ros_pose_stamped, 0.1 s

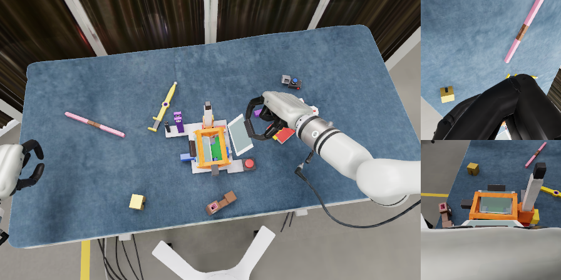R 389 -126 170, -12 80 -59, 99 11 -6, 43, tips -20 93 115, -35 128 136, -30 86 77, -42 86 60, -61 81 54. L 369 359 178, 31 -46 -83, 92 -9 39, 9, tips 7 96 104, 32 108 137, 31 83 84, 45 84 67, 61 81 58. Camera 147 10 760, 35 -5 -93, -14 -99 0
right_pose: {position: {x: 0.3891, y: -0.1255, z: 0.1697}, orientation: {x: -0.606, y: -0.655, z: -0.281, w: 0.353}}
right_gripper: {position: 0.0432}
right_thumb: {thumb_x: -0.0197, thumb_y: 0.0930, thumb_z: 0.1145}
right_index: {index_x: -0.0354, index_y: 0.1280, index_z: 0.1360}
right_middle: {middle_x: -0.0301, middle_y: 0.0863, middle_z: 0.0774}
right_ring: {ring_x: -0.0421, ring_y: 0.0856, ring_z: 0.0600}
right_little: {little_x: -0.0610, little_y: 0.0806, little_z: 0.0539}
left_pose: {position: {x: 0.3690, y: 0.3590, z: 0.1781}, orientation: {x: 0.739, y: 0.609, z: -0.029, w: 0.289}}
left_gripper: {position: 0.0086}
left_thumb: {thumb_x: 0.0072, thumb_y: 0.0957, thumb_z: 0.1041}
left_index: {index_x: 0.0319, index_y: 0.1081, index_z: 0.1370}
left_middle: {middle_x: 0.0308, middle_y: 0.0832, middle_z: 0.0837}
left_ring: {ring_x: 0.0445, ring_y: 0.0839, ring_z: 0.0675}
left_little: {little_x: 0.0609, little_y: 0.0808, little_z: 0.0577}

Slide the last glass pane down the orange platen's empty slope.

right_pose: {position: {x: 0.3826, y: -0.1352, z: 0.1516}, orientation: {x: -0.610, y: -0.626, z: -0.323, w: 0.363}}
right_gripper: {position: 0.0000}
right_thumb: {thumb_x: -0.0197, thumb_y: 0.0929, thumb_z: 0.1146}
right_index: {index_x: -0.0354, index_y: 0.1279, index_z: 0.1360}
right_ring: {ring_x: -0.0421, ring_y: 0.0856, ring_z: 0.0599}
left_pose: {position: {x: 0.3692, y: 0.3591, z: 0.1783}, orientation: {x: 0.739, y: 0.609, z: -0.029, w: 0.289}}
left_gripper: {position: 0.0150}
left_thumb: {thumb_x: 0.0071, thumb_y: 0.0958, thumb_z: 0.1037}
left_index: {index_x: 0.0319, index_y: 0.1076, index_z: 0.1367}
